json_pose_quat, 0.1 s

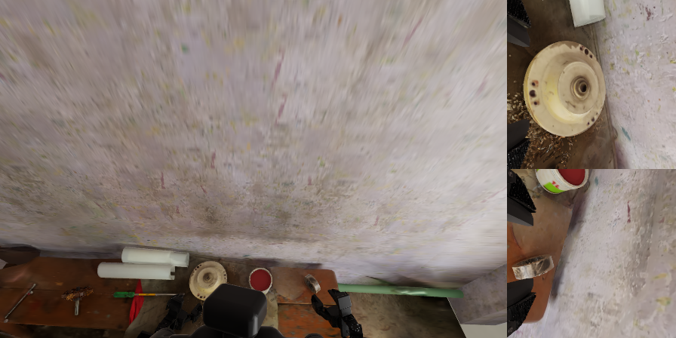R 273 -341 233, 76 24 -61, 30 -95 0, 63. L 258 263 123, 73 -21 -65, -32 -94 -6, 82. Camera -65 -45 1390, 69 2 -73, 4 -100 0
{"right": {"position": [0.273, -0.341, 0.233], "rotation": [0.067, -0.886, -0.137, -0.438], "gripper": 0.063}, "left": {"position": [0.258, 0.263, 0.123], "rotation": [0.043, 0.894, -0.160, 0.416], "gripper": 0.082}}

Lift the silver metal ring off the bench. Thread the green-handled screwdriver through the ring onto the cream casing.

{"right": {"position": [0.286, -0.348, 0.205], "rotation": [0.082, -0.887, -0.167, -0.423], "gripper": 0.060}, "left": {"position": [0.260, 0.344, 0.129], "rotation": [0.023, 0.883, -0.293, 0.366]}}
